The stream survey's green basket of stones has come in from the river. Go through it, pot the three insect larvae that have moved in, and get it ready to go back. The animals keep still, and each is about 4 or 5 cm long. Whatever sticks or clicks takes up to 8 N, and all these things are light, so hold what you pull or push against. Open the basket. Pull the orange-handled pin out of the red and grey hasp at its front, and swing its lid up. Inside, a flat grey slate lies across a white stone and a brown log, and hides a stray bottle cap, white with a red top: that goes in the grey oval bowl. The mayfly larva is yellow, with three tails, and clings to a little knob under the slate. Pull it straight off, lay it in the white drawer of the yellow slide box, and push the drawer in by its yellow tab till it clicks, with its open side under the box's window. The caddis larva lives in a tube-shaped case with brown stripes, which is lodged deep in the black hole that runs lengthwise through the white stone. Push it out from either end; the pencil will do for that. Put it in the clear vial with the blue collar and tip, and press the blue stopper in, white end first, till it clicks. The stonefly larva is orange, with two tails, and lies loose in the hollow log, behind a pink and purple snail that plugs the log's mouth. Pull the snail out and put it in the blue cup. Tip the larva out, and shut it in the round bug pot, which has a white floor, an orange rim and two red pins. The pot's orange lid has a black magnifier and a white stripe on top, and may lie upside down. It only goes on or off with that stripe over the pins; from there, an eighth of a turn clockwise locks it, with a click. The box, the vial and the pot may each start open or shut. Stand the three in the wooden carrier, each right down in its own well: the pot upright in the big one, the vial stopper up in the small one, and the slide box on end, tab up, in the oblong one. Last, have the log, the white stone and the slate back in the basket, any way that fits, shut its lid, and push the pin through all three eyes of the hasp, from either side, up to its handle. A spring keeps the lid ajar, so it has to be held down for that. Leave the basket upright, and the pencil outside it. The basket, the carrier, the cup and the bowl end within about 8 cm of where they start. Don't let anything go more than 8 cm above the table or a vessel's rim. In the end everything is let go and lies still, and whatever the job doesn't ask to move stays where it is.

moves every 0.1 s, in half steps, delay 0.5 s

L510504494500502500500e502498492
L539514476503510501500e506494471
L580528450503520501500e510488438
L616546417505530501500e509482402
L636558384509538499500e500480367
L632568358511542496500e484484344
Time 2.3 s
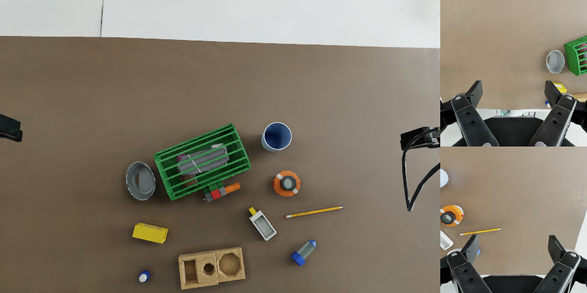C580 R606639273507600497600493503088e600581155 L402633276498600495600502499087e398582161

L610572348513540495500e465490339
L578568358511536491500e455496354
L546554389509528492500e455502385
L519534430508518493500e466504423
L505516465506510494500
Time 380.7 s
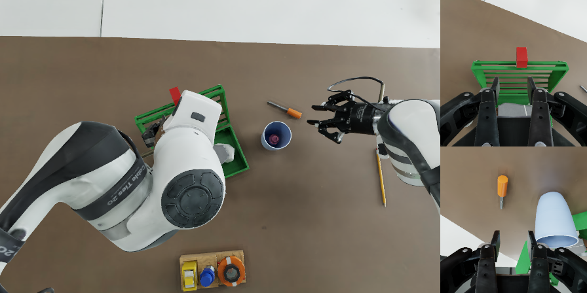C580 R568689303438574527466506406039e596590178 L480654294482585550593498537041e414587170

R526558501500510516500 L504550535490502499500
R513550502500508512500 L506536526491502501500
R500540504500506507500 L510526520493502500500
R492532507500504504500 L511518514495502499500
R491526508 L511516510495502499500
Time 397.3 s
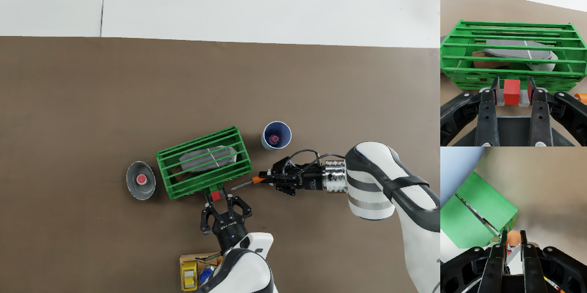C580 R535709261409541502528566431019e595592181 L502699250470557576593499537042e429591168

R500492504
R500492504
R500492504
R499492503
R500494500
R500498500
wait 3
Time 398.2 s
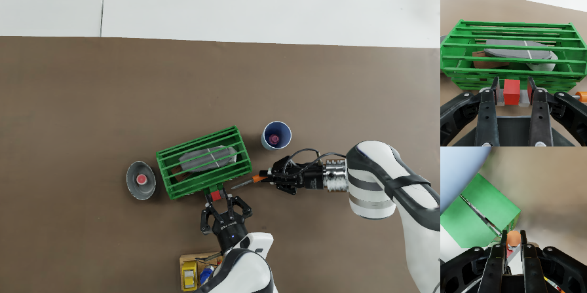C580 R535709262409540502528567431019e596592181 L502699250470557576593499537042e429591168

L500500493496504500500
L503500486493506500500
L505502481489508497500
L506504478488508496500
L501504478490506494500
L493504481491502496500
L490504483491500496500
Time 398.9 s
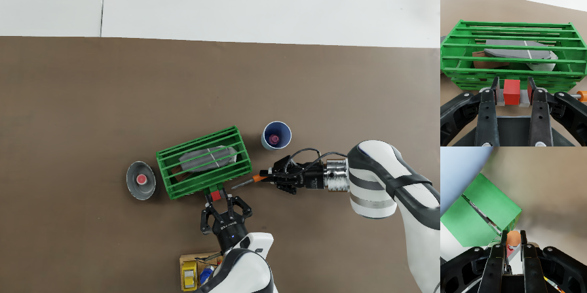C580 R536708262408540502527567431019e596592181 L503699250470558576593500536042e429591168

L491506485492500498500
L491506485491498496500
L492508484491498496500
L494508485491498496500
L494506485493498497500
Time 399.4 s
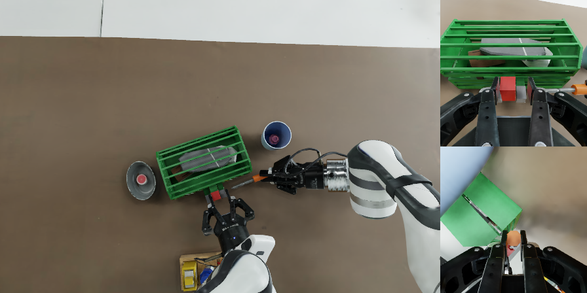C580 R536708262408539502527567431019e596592181 L504699249474559576595500532042e429590167

L494506485493498497500
L494506485493498497500
L494506485493498497500
L494506485493498497500
L492506486493498497500
L492502491495500499500
L495500496
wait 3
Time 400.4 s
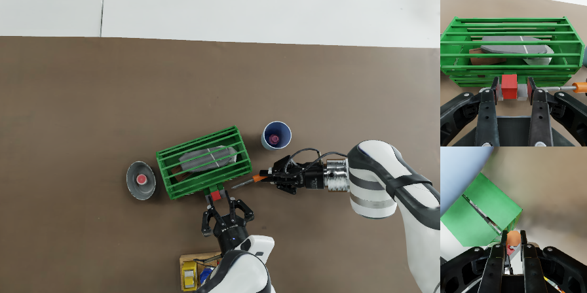C580 R536708262408539502527567431019e596592181 L504699248474561575595500533042e428590167

hold
hold
L499500498499500498460
L500500500499500498460
L500500500500500500460
L498500501500500500472
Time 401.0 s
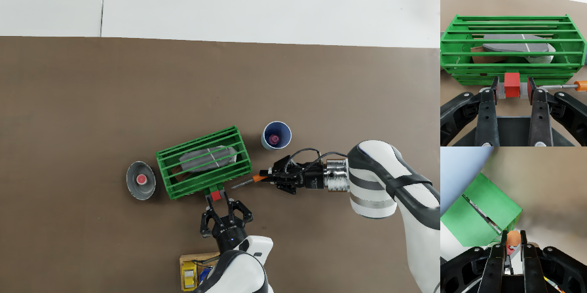C580 R536708262408539502527567431019e596592181 L503699247474562574595500533042e427590166

L500500500500500500478
L500500500500500500478
R496500493500502500490 L500506500503500501478
R493500488 L499512498505500501490
R492500484500504500490 L499516498508500502490
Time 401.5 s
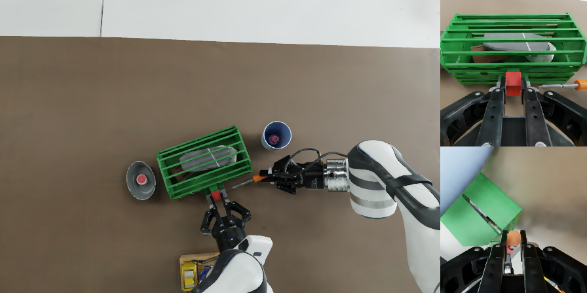C580 R536708262408539502527567431019e596592181 L503699247475562574595500532022e427589166

R491502477 L501522497509500504490
R492500475500504500490 L501526497512500504490
R492498475 L502530499514498503490
R494496478 L503528501512498504490
R497494483 L504524500511498503490
R499492487 L504520502508498502490
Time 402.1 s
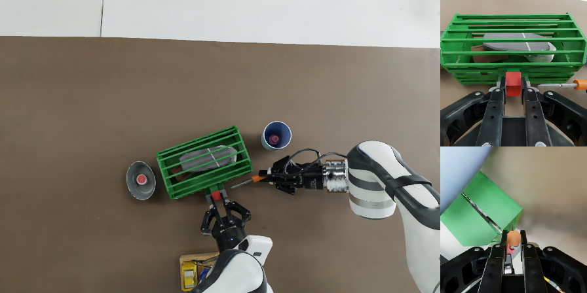C580 R535708261408538503526568431019e596592181 L503700247475562574595500532022e427589166

R500492488 L504520502508498502490
R500492488 L504518502508498502490
R500492488 L504518502508498502490
R501492490 L504518502508498502490
R500494493 L504518502508498502490
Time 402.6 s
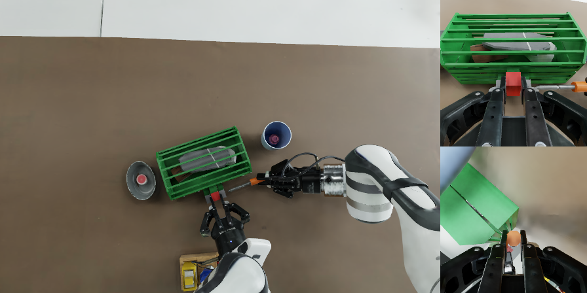C580 R533710259407537504524568430019e596592181 L503701247475560576595500532022e428590167

R501496497 L504518502508498502490
L504516502508498502490
L504512502
R501504502 L505508504
R502504503 L503508505
R502504503 L503508505
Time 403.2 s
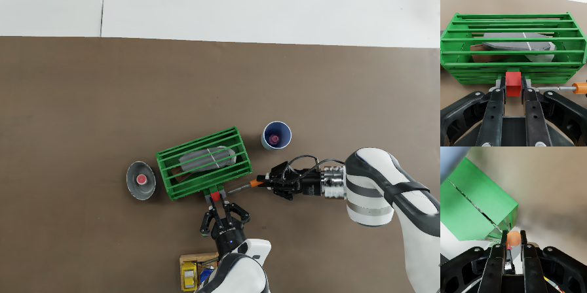C580 R533708258408538504525568431019e596590179 L503701246474559576595500532022e428590167

R500504504 L503508505
R500504504 L503508505
R500504504 L503508505
R500504504 L505508504
R500504504 L505508504
R499504503 L505510504
R499502503 L504510502
R499502503 L504510502
R499502503 L504510502
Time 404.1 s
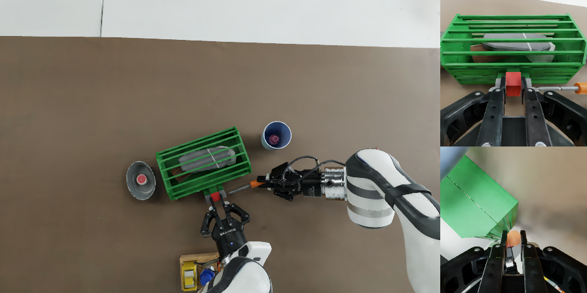C580 R533708258408539505525568431019e596590178 L503702246474556578595500532022e430591168

R499504503 L504510502
R499502503 L504510502
R499502503 L504510502
R499502503 L504510502
R499502503 L504510502
R499502503 L504510502
R499502503 L504510502
R499502503 L504510502
R499502503 L504510502
R500504504 L504510502
R499506505 L504510502
R499506505 L504510502
R499506505 L504510502
R500506507 L504510502
R500504507 L504510502
R500504507 L504510502
R499502505 L504510502
R499502505 L504510502
R499502505 L504510502
R499502505 L504510502
R499502505 L504510502
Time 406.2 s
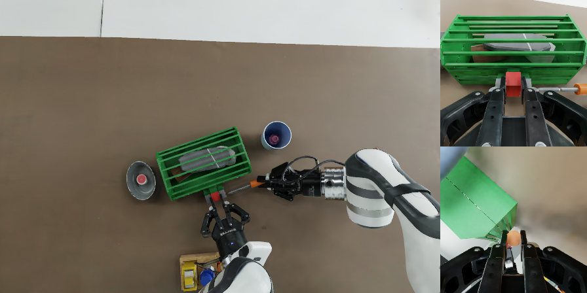C580 R533709258408539505525568431019e596590179 L503702246473556578595500532022e430591168

R499502505 L504510502
R499502505 L504510502
R499502503 L504510502
L504510502
L504510502
L504510502
L504510502
R491496496 L504510502
R484496493 L504510502
R469496488500502500490 L504510502
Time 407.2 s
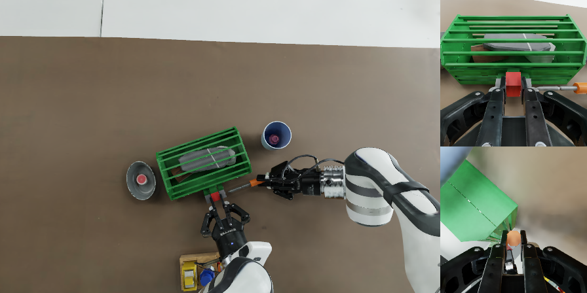C580 R533709258408539505525568431019e595591179 L503702246473556578595500532022e430591168

R459498482 L504510502
R453498477 L504510502
R450496471 L504510502
R450496471 L505510501
R453494472 L505510501
R460492472 L505510501
R457492467 L509510499
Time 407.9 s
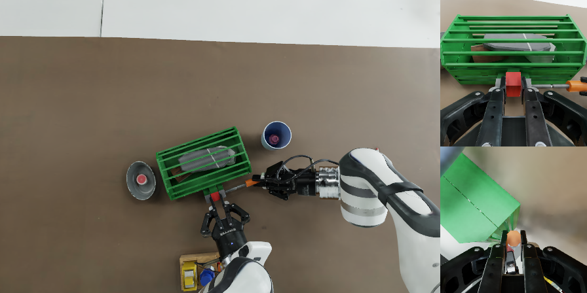C580 R529709258408538505524568431019e594591179 L503702246473556578595500533022e430591168

R452492463 L512510497
R457492463 L516510495495504499490
R456490461 L518510494493504497490
R455490459 L520510495493504497490
R452492459 L520510495493504497490
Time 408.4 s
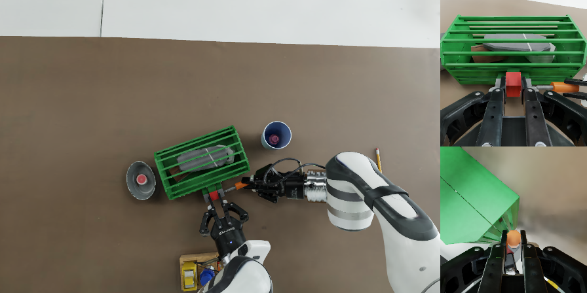C580 R522710257408538506523567430019e592591179 L502702247472555578594500534022e430591168

R449492458 L520510495493504497490
R451492457 L522510494493504497490
R459492459 L524510493493506497490
R459492459 L524510493492506495490
R459492459 L524510493492506495490
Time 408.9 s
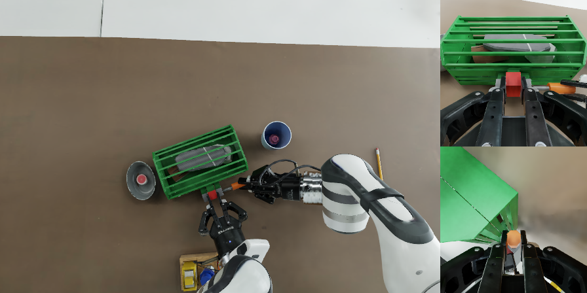C580 R519709256408539508523567429019e591590178 L501702248471555578594501535022e430591168

R459492459 L524510493492506495490
R459492459500494500490 L525510492492506495490
R459492459501494502490 L525510492492506495490
R459492459501494502490 L525510492492506495490
R459494459501494502490 L525510492492506495490
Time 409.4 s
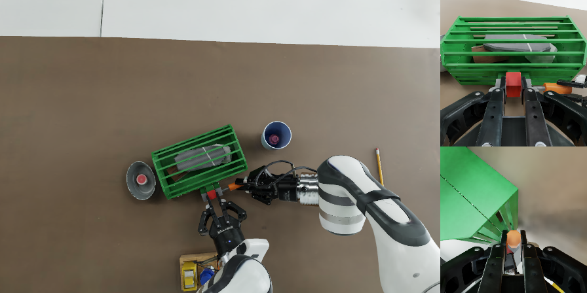C580 R518709256408539508522567429019e591590177 L500702248470554578594501535022e430591168

R459494459501492502490 L525510492492506495490
R459494459501492502490 L525510492492506495490
R459494459501492502490 L525510492492506495490
R459494459501492502490 L525510492492506495490
R459494459501492502490 L525510492492506495490
R459494459501492502490 L525510492492506495490
R500500500500500500490 L525510492492506495490
L525510492492506495490
L525510492492506495490
L525510492492506495490
R489500497 L525510492492506495490
R479500492 L525510492492506495490
R471500490 L525510492492506495490
R464500487 L525510492492506495490
R459500485 L525510492492506495490
R460500484 L525510492492506495490
R459500482 L527510491492506495490
R456500482 L527510491492506495490
R453500479 L528510488492506495490
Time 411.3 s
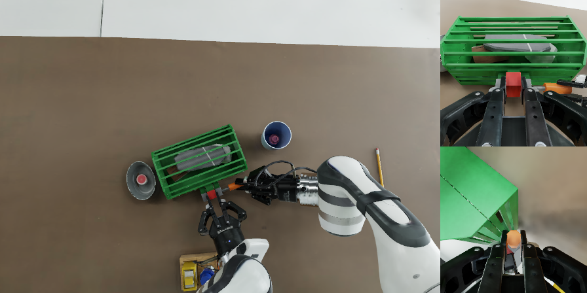C580 R518709256409540509522567429019e591590177 L500702248470554578594501535022e430591168

R449500477 L528510488492506495490
R451500476 L530510487492508495490
R452500475 L531510486492508495490
R454500474 L533510485492508495490
R454500474500494500490 L533510485492508495490
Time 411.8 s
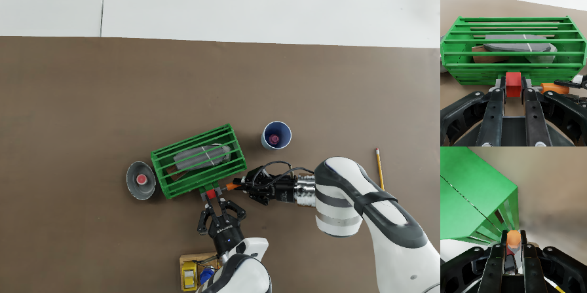C580 R516709256409540510521567429019e590590177 L500702248470554578593501536022e430591168

R454500474500494500490 L533510485492508495490
R454500474500494500490 L533510485492508495490
R456500473501494502490 L533510485492508495490
R456500473501494502490 L533510485492508495490
R456500473501494502490 L533510485492508495490
R456500473501494502490 L533510485492508495490
R456500473501494502490 L533510485492508495490
R456500473501494502490 L533510485492508495490
R456500473501494502490 L533510485492508495490
R500500500500500500490 L533510485492508495490
L533510485492508495490
L533510485492508495490
L533510485492508495490
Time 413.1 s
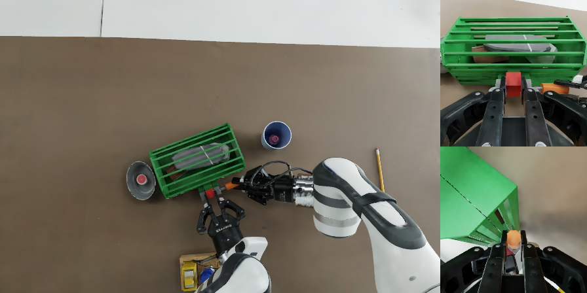C580 R515709257409540512520567429019e590590177 L499702249469554578593501536022e430591168

R491500496 L533510485492508495490
R481500492 L533510485492508495490
R474500492 L533510485492508495490
R468500489 L533510485492508495490
R464500487 L533510485492508495490
R459500485 L535510484492508495490
R453500484 L535510484492508495490
R449500481 L535510484492508495490
R450500479 L536510483492510495490
R452500478 L538510482491510493490
R452500478 L540510481491510493490
R453500477 L542510480491510493490
R453500477 L542510480491510493490
R453500477 L542510480491510493490
R453500477 L542510480491510493490
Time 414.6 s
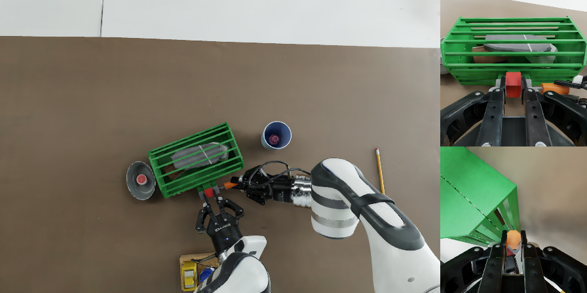C580 R515709257410541513519567428019e589590176 L498702249468553578593501537022e430591168

R453500477 L542510480491510493490
R453500477 L542510480491510493490
R453500477 L542510480491510493490
R453500477 L542510480491510493490
R453500477 L542510480491510493490
R453500477 L542510480491510493490
R453500477 L542510480491510493490
R500500500500500500490 L542510480491510493490
L542510480491510493490
L542510480491510493490
L542510480491510493490
L542510480491510493490
L542510480491510493490
L542510480491510493490
L542510480491510493490
L542510480491510493490
L542510480491510493490
L542510480491510493490
L542510480491510493490
L542510480491510493490
R500500500500500500514 L542510480491510493490
R500500500500500500508 L542510480491510493490
R500500500500500500508 L542510480491510493490
L542510480491510493490
L540510481491510493490
L533510485492508495490
L528510488493508497490
L526510489493506497490
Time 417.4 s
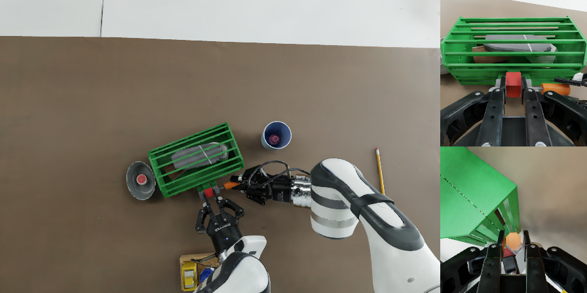C580 R514709257410541513519567428026e589589176 L498702249468554578593501537022e430592168

L526510489493506497490
L526510489493506497490
R500500500500500500474 L526510489493506497490
R500500500500500500474 L525510487493506497490
R500500500500500500475 L525510487493506497490
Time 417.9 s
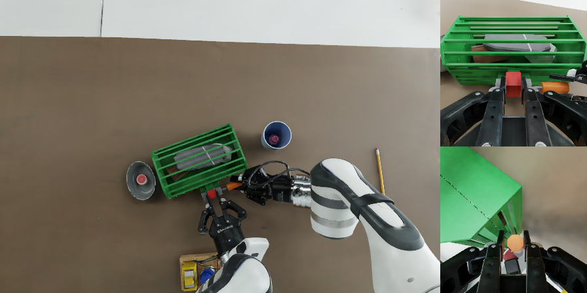C580 R514709257410541513519567428027e589590176 L500702248470554578593500536022e430592168

R499492505501500502481 L525510487493506497490
R499492505501500502482 L525510487493506497490
R499492505501500502482 L525510487493506497490
R499494505 L525510487493506497490
R499494505 L525510487493506497490
R498494504 L525510487493506497490
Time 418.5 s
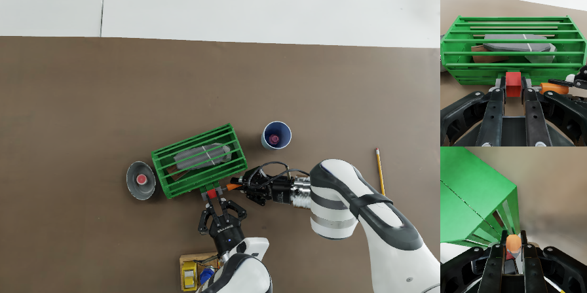C580 R515710257410541513520566428019e589590176 L500702248470554578593500536022e430592168

R498494504 L525510487493506497490
R498494504 L525510487493506497490
R498494504 L525510487493506497490
R498494504 L525510487493506497490
R498494504 L525510487493506497490
R498494504 L525510487493506497490
R498494504 L525510487493506497490
R498494504 L525510487493506497490
R498494504 L525510487493506497490
R498494504 L525510487493506497490
R499494503 L525510487493506497490
R499494503 L525510487493506497490
R499494503 L525510487493506497490
R499494503 L525510487493506497490
R491494501 L525510487493506497490
R485494498 L525510487493506497490
R479494496 L525510487493506497490
R474494495 L525510487493506497490
R468494493 L525510487493506497490
R462494490 L525510487493506497490
R461494489 L525510487493506497490
R462494490 L525510487493508497490
R464494491 L525510487493508497490
R476494495 L525510487493508497490
R488496500 L525510487493508497490
R492496502 L525510487493508497490
R494496501 L525510487493508497490
R494496501 L526510485493508497490
R494496501 L525510487493508497490
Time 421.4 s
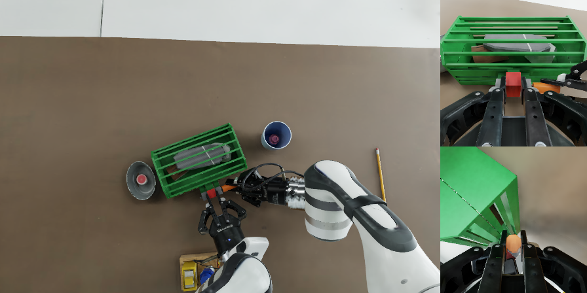C580 R511710255410541513520566428019e588590176 L500702249470554578593500536022e430592168

R494496501 L525510487493508497490
R494496501 L526510485493508497490
R494496501 L525510487493508497490
R494496501 L525510487493508497490
R494496501 L527510486493508497490
R494496501 L524510486493508497490
R514496503 L527510486493508497490
R532494507503498501490 L525510487493508497490
R552494509 L524510486493508497490
R570494512501496502490 L524510486493508497490
R585494514501494502490 L521510485493506497490
R595494515 L512510486495506499490
R598496516501496502490 L508510486496504500490
R591496508500494500490 L505510485496504500490
R581498503500492500490 L505510485496504500490
R571498497498492501490 L505510485496504500490
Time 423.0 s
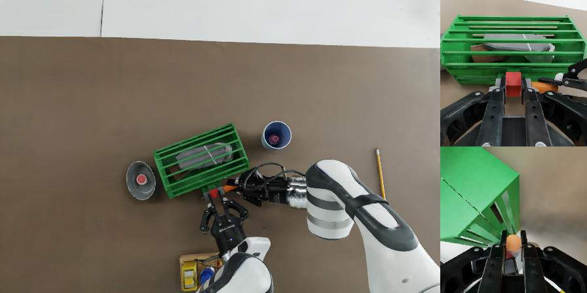C580 R513710256409540511521567429019e589590176 L502702249471555578594499535022e430592169

R557502494498492501490 L505510485496504500490
R549506489497492499490 L505510485496504500490
R543516482496492498490 L505510485496504500490
R539522476495492496490 L505510485496504500490
R537526476494492494490 L505510485496504500490
